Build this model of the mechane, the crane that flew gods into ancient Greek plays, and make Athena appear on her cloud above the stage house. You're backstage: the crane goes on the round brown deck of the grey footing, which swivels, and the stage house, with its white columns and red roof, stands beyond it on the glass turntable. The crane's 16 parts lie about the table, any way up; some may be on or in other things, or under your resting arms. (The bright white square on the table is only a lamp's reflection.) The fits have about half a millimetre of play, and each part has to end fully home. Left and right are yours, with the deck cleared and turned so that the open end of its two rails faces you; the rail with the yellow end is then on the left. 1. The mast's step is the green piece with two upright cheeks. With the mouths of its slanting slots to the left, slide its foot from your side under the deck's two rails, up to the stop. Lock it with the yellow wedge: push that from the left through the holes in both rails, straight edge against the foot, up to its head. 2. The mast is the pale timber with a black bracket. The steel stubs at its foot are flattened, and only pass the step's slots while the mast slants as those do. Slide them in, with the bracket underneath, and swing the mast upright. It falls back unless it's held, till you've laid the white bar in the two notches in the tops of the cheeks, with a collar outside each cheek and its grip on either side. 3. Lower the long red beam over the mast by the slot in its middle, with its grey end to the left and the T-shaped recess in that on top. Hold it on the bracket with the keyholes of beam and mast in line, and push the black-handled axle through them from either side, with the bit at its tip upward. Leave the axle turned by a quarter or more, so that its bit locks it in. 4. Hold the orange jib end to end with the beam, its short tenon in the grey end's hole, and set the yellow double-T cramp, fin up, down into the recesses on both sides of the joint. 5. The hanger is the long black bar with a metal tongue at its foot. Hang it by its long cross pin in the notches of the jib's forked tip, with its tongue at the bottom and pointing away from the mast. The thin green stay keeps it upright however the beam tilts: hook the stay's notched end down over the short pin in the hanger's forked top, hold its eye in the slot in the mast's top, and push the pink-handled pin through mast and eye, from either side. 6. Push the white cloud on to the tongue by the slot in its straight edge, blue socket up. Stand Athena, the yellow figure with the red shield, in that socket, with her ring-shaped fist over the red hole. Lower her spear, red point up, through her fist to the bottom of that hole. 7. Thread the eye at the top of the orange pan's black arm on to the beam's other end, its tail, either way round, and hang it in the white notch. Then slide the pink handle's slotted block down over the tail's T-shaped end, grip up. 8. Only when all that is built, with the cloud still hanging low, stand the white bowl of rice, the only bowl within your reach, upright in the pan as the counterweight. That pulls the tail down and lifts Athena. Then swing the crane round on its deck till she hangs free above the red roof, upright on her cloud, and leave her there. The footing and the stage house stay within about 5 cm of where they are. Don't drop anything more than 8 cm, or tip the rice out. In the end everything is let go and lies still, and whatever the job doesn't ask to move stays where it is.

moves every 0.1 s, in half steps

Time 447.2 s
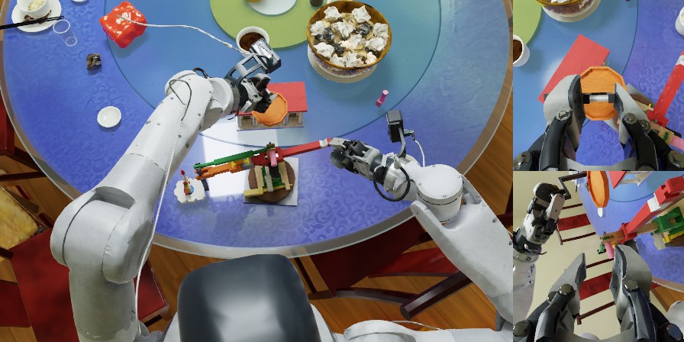C569 R542709340433543561534590474025e627701238 L510708373562562548558504419030e447644273

R549520513493494501500 L549520490500508500490
R556526510494486500500 L560522490504510502490
R575530518492488499500 L573530485503512503490
R549520512494494500500 L548520489501508503490
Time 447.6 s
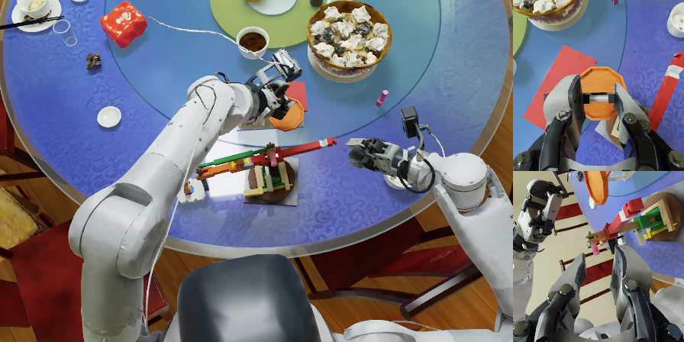C569 R553713342428546552537589473025e627703238 L521713372564562545553506415030e451647275

R549520513494494500500 L548518489501508503490e501516518
R556526510494488498500 L561520488501510503490e501522524
R573534517493488497500 L577522480500512500490
R547522511494492498500 L551514486500508500490
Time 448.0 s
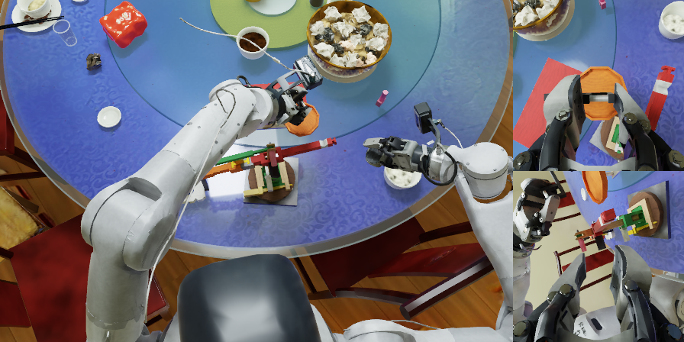C569 R563718343424548544540588474025e627701239 L532717369566563541548508412030e453651279

R522512509 L549516486499510502490
R504504502 L561518484498512504490e510530523
L575522475498514504490e512538529
L553510483498508499490
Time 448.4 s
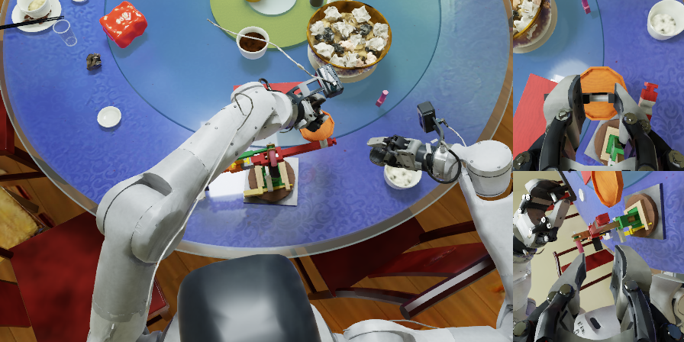C569 R565719344424549544541587473025e627700240 L542720366567565536541509409030e456656283

L548504477496512500490
L559502468492520503490
L571500460492522503490e520544525
L558506459490522503490e511544526
